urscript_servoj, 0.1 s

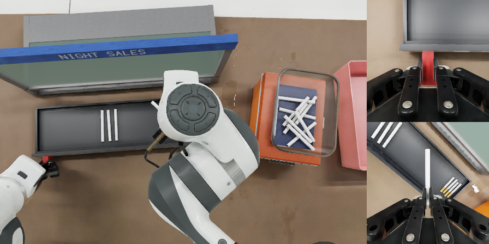R joints 31 21 8 -89 -3 118 -5, 552 28 186, 11 9 -99, 72 -69 2, 7. L joints 0 -14 -6 -163 2 169 -10, 449 401 44, 34 3 -94, 8 -100 0, 18. Camera 446 18 877, 15 -2 -99, 0 -100 2
servoj([0.5375, 0.3630, 0.1321, -1.5510, -0.0559, 2.0549, -0.0903]) # right
rq_move(234) # right
servoj([-0.0006, -0.2490, -0.1033, -2.8376, 0.0386, 2.9473, -0.1780]) # left
rq_move(204) # left

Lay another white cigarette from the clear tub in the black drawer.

servoj([0.6031, 0.4769, 0.1164, -1.4304, -0.1119, 2.0670, 0.0718]) # right
rq_move(255) # right
rq_move(255) # left
